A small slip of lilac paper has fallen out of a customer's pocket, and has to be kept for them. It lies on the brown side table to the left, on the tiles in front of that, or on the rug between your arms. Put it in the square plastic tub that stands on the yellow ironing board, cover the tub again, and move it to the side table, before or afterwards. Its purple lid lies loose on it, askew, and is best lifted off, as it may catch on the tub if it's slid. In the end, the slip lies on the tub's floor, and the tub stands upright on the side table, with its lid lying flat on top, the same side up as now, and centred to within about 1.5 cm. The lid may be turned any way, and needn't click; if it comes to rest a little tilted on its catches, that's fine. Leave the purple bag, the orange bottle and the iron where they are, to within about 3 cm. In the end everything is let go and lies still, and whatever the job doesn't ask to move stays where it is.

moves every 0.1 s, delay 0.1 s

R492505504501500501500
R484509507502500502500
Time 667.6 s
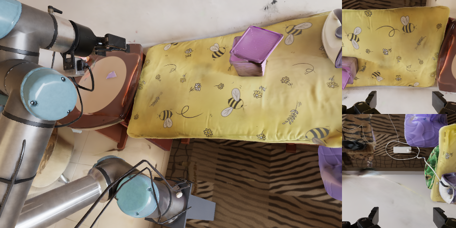C553 R632592312514588546403502524087 L409595369510588546403499523087

R466520516505500504495
R449530523507500505495
R436537529509500507492
R428542533511500508490
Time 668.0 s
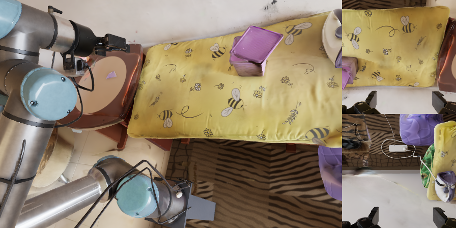C553 R625596315512586549403499524085 L409595369510588546403499523087

R424545535511500510493
R422546536512500511493
R421547537512500513493
R420547537512501514495
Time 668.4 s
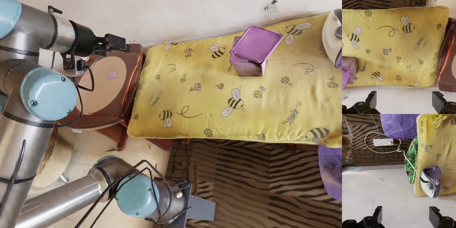C553 R608606324505582557403490524076 L409595369510588546403499523087

R420548537511501516493
R420548538511502517494
R420549538511502519492
R421549538511503521493
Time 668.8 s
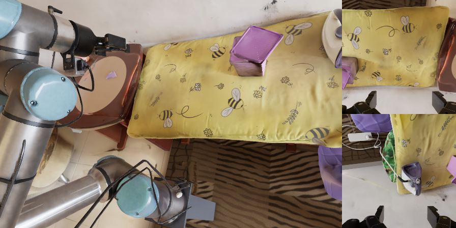C553 R590617334496576565406476523071 L409595369510588546403499523087

R421549538510504523493
R421549539510504525493
R422549540509505527493
R423549540508506529493
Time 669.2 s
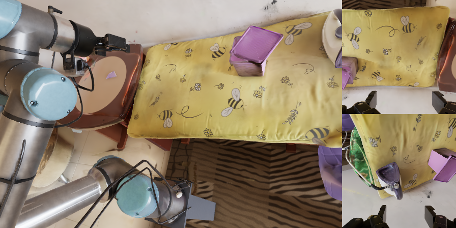C553 R571629344486568572413457523064 L409595369510588546403499523087

R424550541508507531493
R425550542507508533493
R427551543507509536493
R428551544506509539494
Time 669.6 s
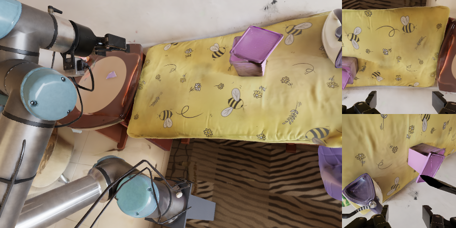C553 R554641354474558577427436524057 L409595369510588546403499523087

R433549545506509541493
R436548546506509542494
R443547547506508543494
R448546549507507543494
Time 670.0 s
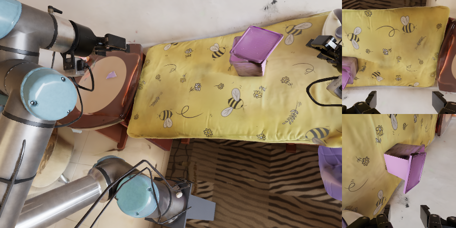C553 R538652366464543583454414525050 L409595369510588546403499523087

R457538545507505535500
R465531541507503528500
R474521531505502518500
R482514524504501511500
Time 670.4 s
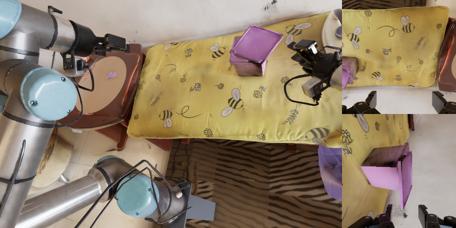C553 R527661378458526587483404521046 L409595369510588546403499523087

R489508515502500506500
R493504509501500503500
R496502505
R498501502
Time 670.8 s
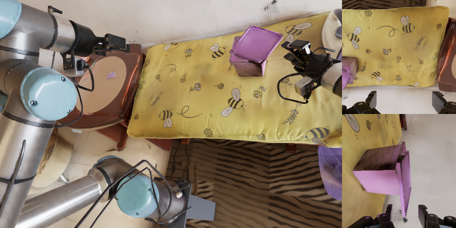C553 R524664382457521588490402519046 L409595369510588546403499523087

hold
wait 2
R496501503501500500500
R493502506502500501500
R487504514503500501500
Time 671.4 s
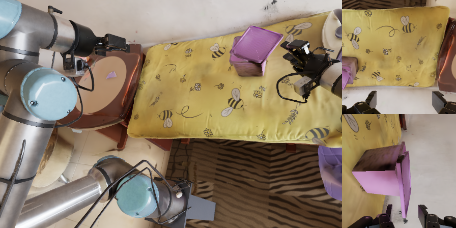C553 R523664383456520588491402518046 L409595369510588546403499523087

R481505521504500502500
R481504525504500502500
R482503526503500501500
R486502522502500501495
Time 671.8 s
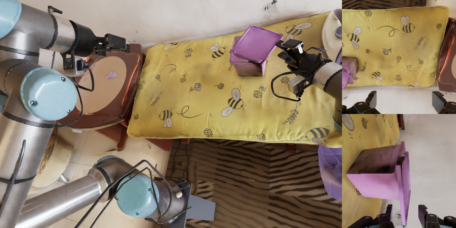C553 R520665387456517588492402515046 L409595369510588546403499523087

R489501518501500500495
R493501512501500500460
R496500507500500500460
R498500504500500500460
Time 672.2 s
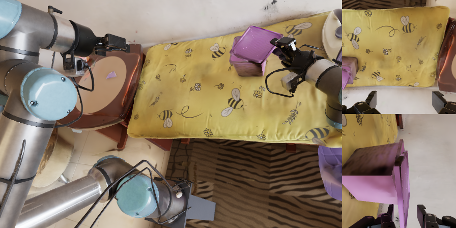C553 R517665392456516588492401514041 L409595369510588546403499523087

R499500502500500500460
R500500501500500500474
R500500500500500500489
R500501500500500500490
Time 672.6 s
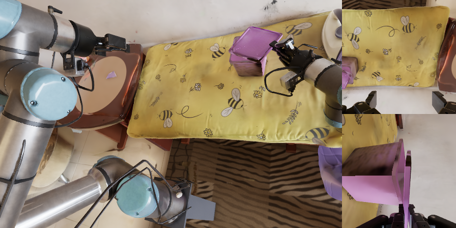C553 R516665392456516588493401514010 L409595369510588546403499523087

R500501500500500500490
R500501500500500500490
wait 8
R500494500501500501490
R500489500503500501490
R500474499506500503490
R501460498509500505490
R502451496511500506490
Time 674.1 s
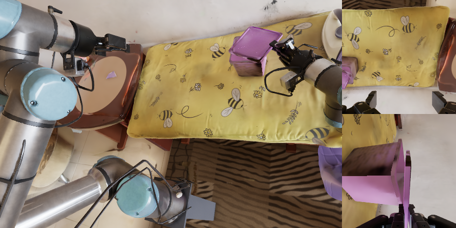C553 R516664392456514589493401512009 L409595369510588546403499523087

R503448494511500506490
R504454494509500505490
R504462494508500504490
R504474495505500502490
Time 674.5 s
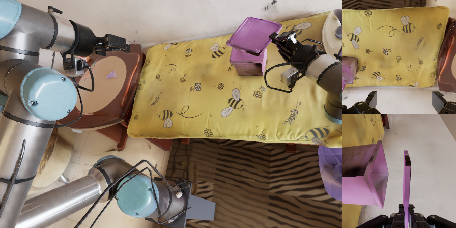C553 R517653391455505589498400504009 L409595369510588546403499523087

R503483497504500501490
R502489498
R501493499
R501495500
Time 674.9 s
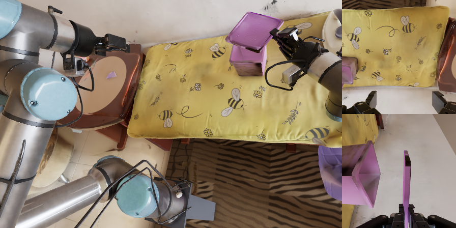C553 R517648390455501589499400501009 L409595369510588546403499523087

R501496500
R501497500
R501497500
hold
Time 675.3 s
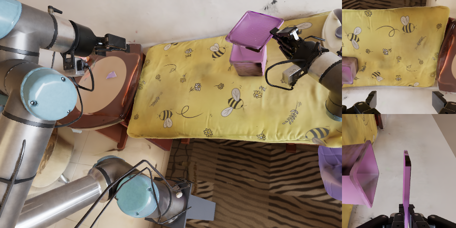C553 R517648390455501590499400500009 L409595369510588546403499523087

hold
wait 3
R501500495 L493505506499496499500
R502499489499499500490 L485510512498493499500
R504496476499497500491 L468521526495484497500
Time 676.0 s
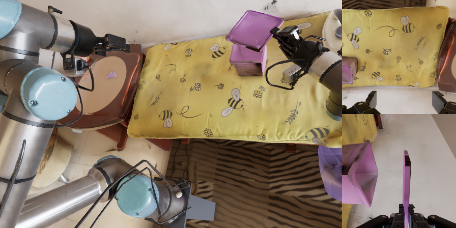C553 R518647390455500590499400500009 L408595369510588546403500522087

R507492465499496501491 L453531538492476495500
R508490456500495501491 L440540548490469494494
R509488451500495501491 L432544554489464493494
R510488448500494500491 L428546557488461492491
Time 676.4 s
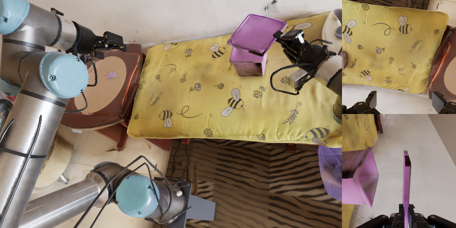C553 R519646384453501588499400501009 L401601375506590543400502509087

R510487446500494500490 L425547558488460492490
R511487446500494500491 L424548558488459492492
R511487445500494500491 L424548559487458492495
R511487445500494500491 L424549559487458492494
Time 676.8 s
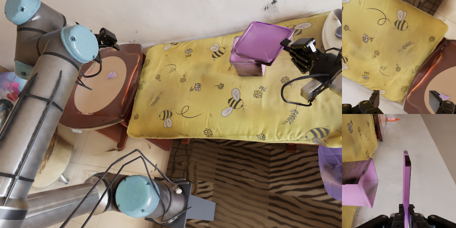C553 R521643370449501586500400501009 L382613391498594533404508472079

R510487445500494500491 L424549559487457492495
R510487445500494500491 L425549559487457492494
R510487445500494500491 L425549558487457492494
R510487445500494500491 L426550558488459492493
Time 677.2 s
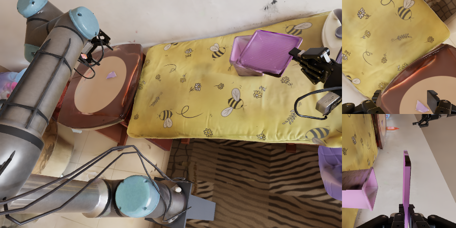C553 R524639357444501583500400501009 L364625406495598521421509440074

R510487445500494500491 L427551557488460493495
R509489449500495500491 L430554555489462493494
R508490454500495500491 L432557553490464494495
R507492463500496500491 L437560549491466494495
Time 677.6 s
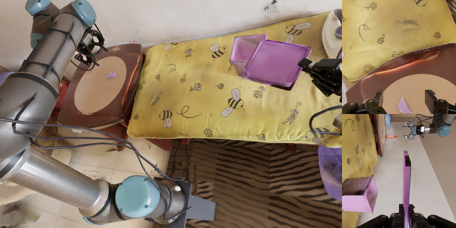C553 R526636344440501580500400501009 L347636420496599510446506416069

R505493471500497500491 L441563546492469495500
R503495481 L448567541494472496500
R502497489 L453570537495475497500
R501499494 L462567530497479498500
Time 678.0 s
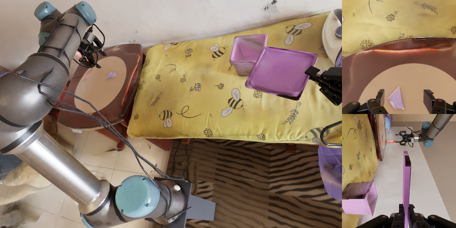C553 R527635336438501579500400501009 L333651431499600502470501405065

R501499497 L468563526499483499500
R500500499 L477551519499487499500
L483540514500491499500
L489526509500494499500
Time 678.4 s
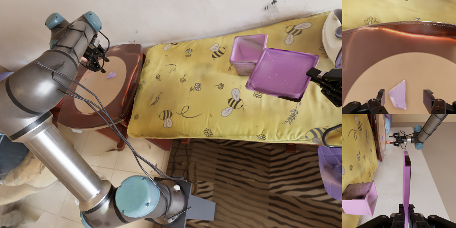C553 R527634335438501578500400501009 L325666437500600500484500401064

L493516505500496500500
L496508503
L498504502
L499502501
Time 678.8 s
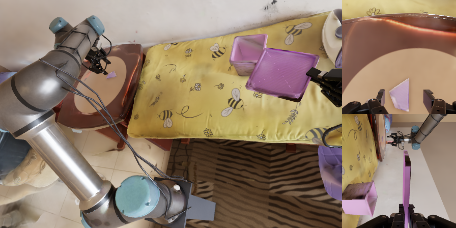C553 R527634335438501578500400501009 L323671439500600500488500401064

hold
hold
hold
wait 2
L498504501500501500486
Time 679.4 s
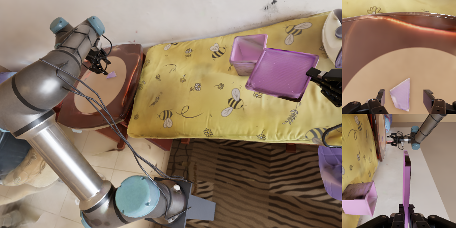C553 R527634335438501578500400501009 L323671439500600500489500401064

L495508502500500500486
L490518505500500500486
L486527506
L487530506501500500494
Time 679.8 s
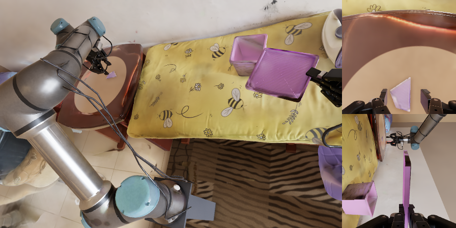C553 R527635335438501578500400501009 L322673440500600500489500401053

L489531505
L493526503
L496521501
L498517499
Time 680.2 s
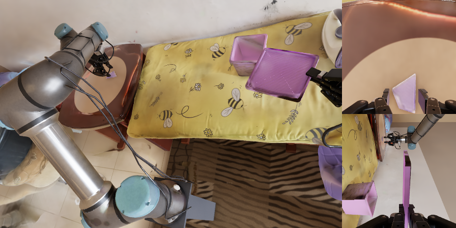C553 R527635335438501578500400501009 L319680441499600501489501401050

L499512499
L500509498
L500508498
L501506498
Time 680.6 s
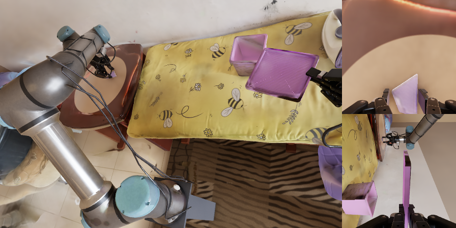C553 R527635335438501578500400501009 L319683441499600501489501401050

L501505499
L501503499
L501503499
L501502499
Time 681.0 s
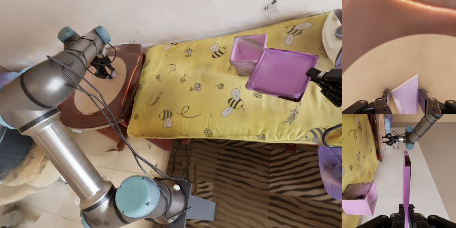C553 R527635335438501578500400501009 L319684441499600501489501401050

L501502499
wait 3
L500502499
L500502499
L500502499
L500502499
L500502499
L500502499
L500502499
L500502499
L500502499
L500498499
L500495499
L500495499
L500495499
L500497500
L500499501
hold
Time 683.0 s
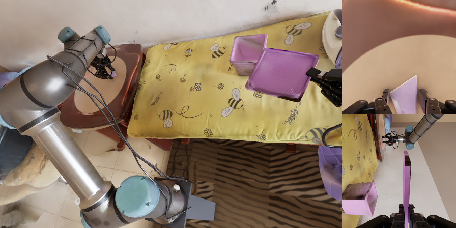C553 R527635335438501578500400501009 L319684441500600500489500401050

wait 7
L500496500
L500494500
L500494500
L500494500
L500497500
L500500500
hold
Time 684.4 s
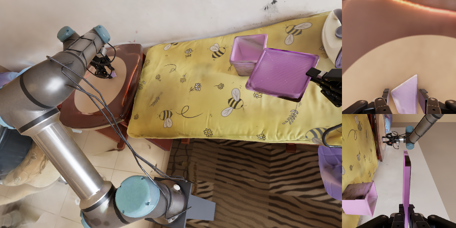C553 R527635335438501578500400501009 L319683441500600500489500401050

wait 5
L500502499
hold
hold
L500500500
L500498500
hold
hold
L500500500
L500502500
hold
hold
hold
hold
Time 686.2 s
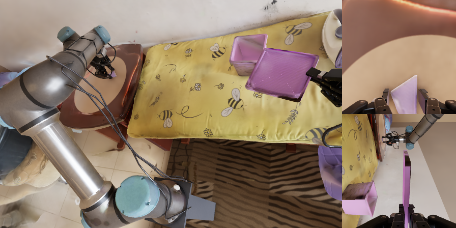C553 R527635335438501578500400501009 L319684441500600501489501401050

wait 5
L500497500
L500494500
L500494500
L500494501
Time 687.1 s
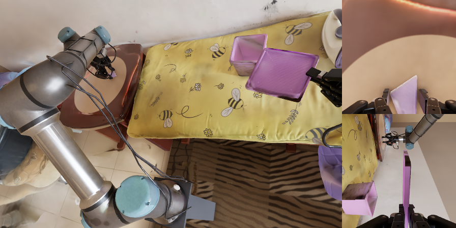C553 R527635335438501578500400501009 L319684441500600500489500401050

L499496502
L499498502
hold
hold
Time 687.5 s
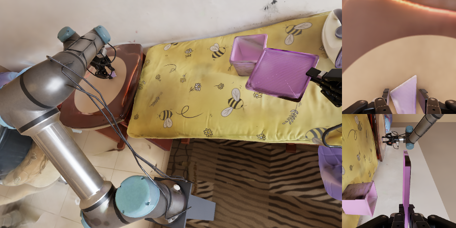C553 R527635335438501578500400501009 L319684441500600500489500401050

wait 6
L500500500500500500490
L500500499499500500490
L500500499499500500490
hold
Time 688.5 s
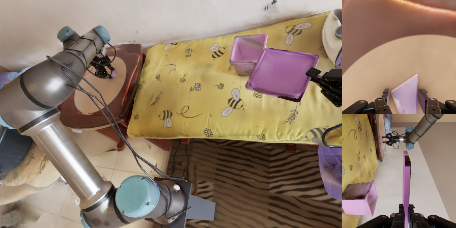C553 R527635335438501578500400501009 L319684441500600501489500401048

L500501499500500500495
hold
hold
hold
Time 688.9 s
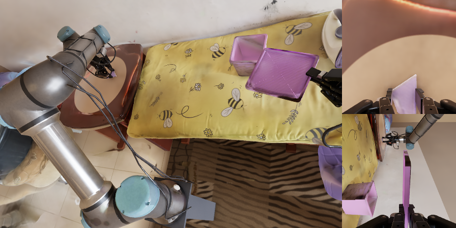C553 R527635335438501578500400501009 L319684441500600500489500401040

hold
hold
hold
hold
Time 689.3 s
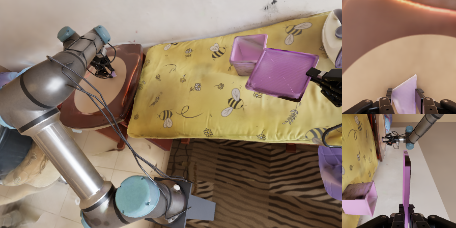C553 R527635335438501578500400501009 L319684441500600500489500401040

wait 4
L500500500500500499510
L500500500500500499510
L500500500500500499510
L500500500499500500510
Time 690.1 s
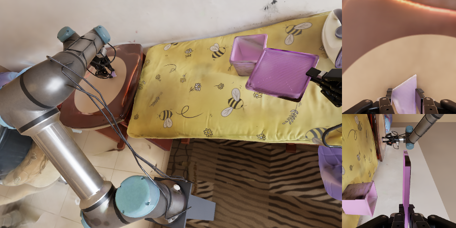C553 R527635335438501578500400501009 L319684441500600501489501401043

L501500500500500500505
hold
hold
hold
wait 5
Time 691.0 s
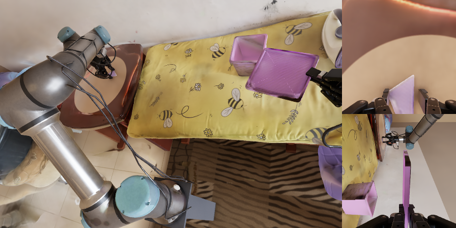C553 R527635335438501578500400501009 L319684441500600500489500401050

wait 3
L499498501
L499496500
L499496500
L499497501
L499499501
L499502501
L500502500
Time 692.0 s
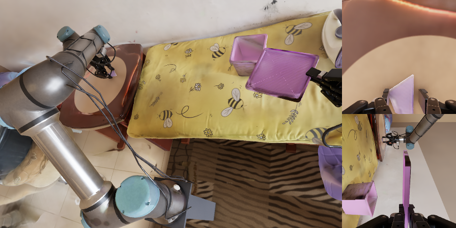C553 R527635335438501578500400501009 L319683441500600501489501401050

L500503500
L500503500
L500503500
L500503499
L500503499
L500503499
L500503499
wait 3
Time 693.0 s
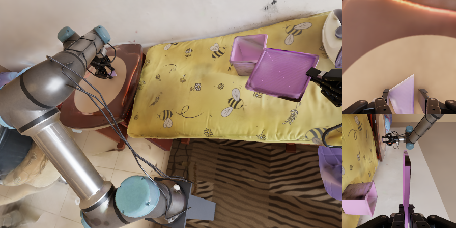C553 R527635335438501578500400501009 L319684441500600500489500401050

hold
L500499500500500500490
L500499500500500500490
L500499501500500500490
hold
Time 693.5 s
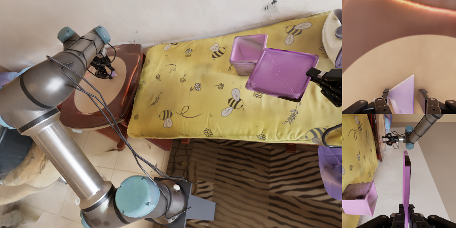C553 R527635335438501578500400501009 L319684441500600501489501401048

L500500500499500500495
L500499500
hold
hold
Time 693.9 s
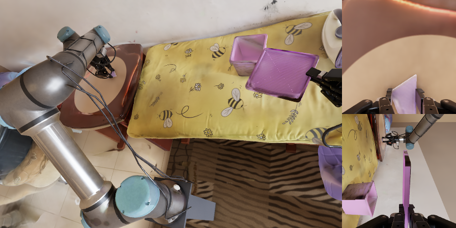C553 R527635335438501578500400501009 L319684441500600500489500401041

hold
hold
hold
hold
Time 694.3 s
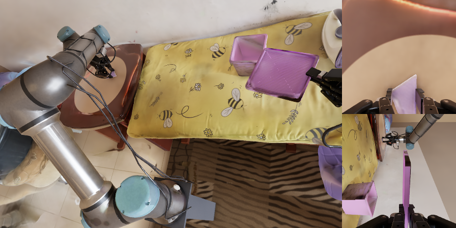C553 R527635335438501578500400501009 L319684441500600500489500401041

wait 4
L500500500500500500510
L500500500500500500510
L500500500500500500510
L500500500500500500510
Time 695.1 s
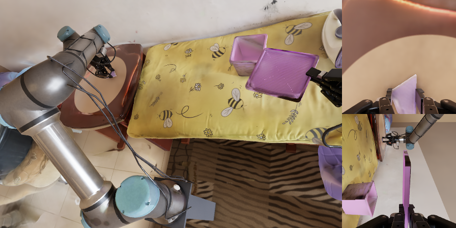C553 R527635335438501578500400501009 L319684441500600500489500401043

hold
hold
hold
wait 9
L501495500500500500511
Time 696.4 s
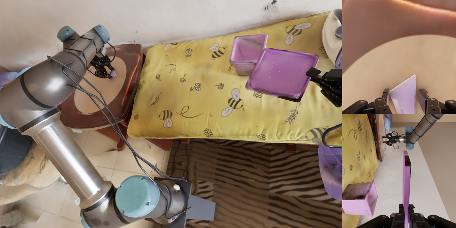C553 R527635335438501578500400501009 L319684441500600500489500401051

L501489501501500500511
L502480501501500500511
L503472502501499500511
L503471503501499500505
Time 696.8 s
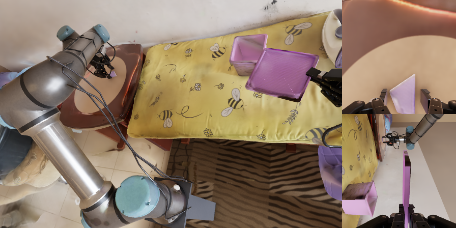C553 R527635335438501578500400501009 L319682441500600500489500401059

L503474503
L502481502
L502487501
L501492501
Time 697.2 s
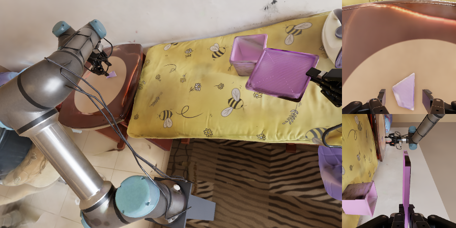C553 R527635335438501578500400501009 L320676442500600500490500401062

L501495500
L501496500
L501497500
L501497500
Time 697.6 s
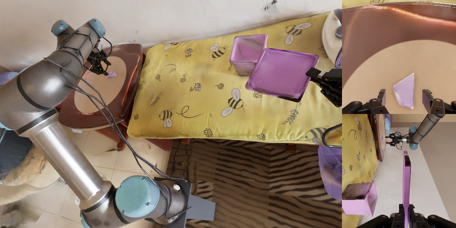C553 R527635335438501578500400501009 L320675442500600500490500401062

hold
hold
hold
hold
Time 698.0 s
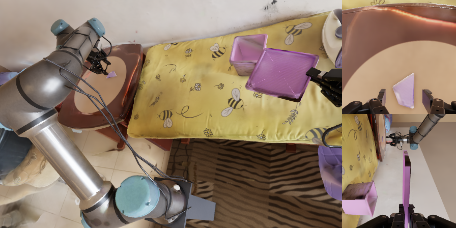C553 R527635335438501578500400501009 L320674442500600501490501401062

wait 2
L499506500499500500489
L498512499499500500489
L498520499499500499489
L497527498
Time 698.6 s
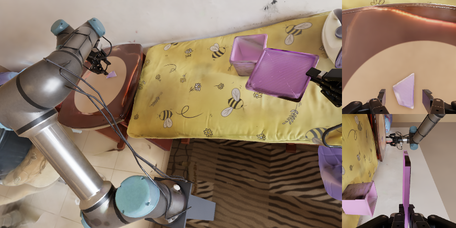C553 R527635335438501578500400501009 L320675442500600500490500401059

L498527498499500500495
L498525498
L499520498
L499516499
